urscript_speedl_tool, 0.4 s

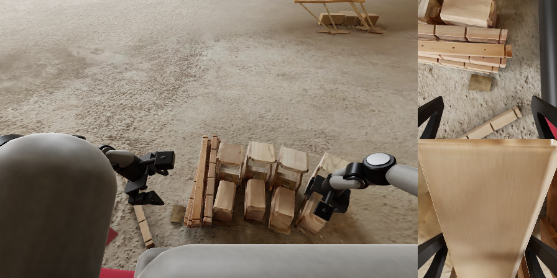R 380 656 335, 1 100 -1, -81 2 59, 74. L -129 502 304, 53 85 2, 1 2 -100, 89. Base. Camera 740, 0 71 70, 100 0 0

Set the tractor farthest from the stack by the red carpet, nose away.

speedl(in_tool([0.004, 0.008, 0.004, -0.04, 0.00, 0.01]), a=5) # right
rq_move(148) # right
speedl(in_tool([0.000, 0.000, 0.000, 0.00, 0.00, 0.00]), a=5) # left
rq_move(2) # left
set_base([0.000, 0.000, 0.000])
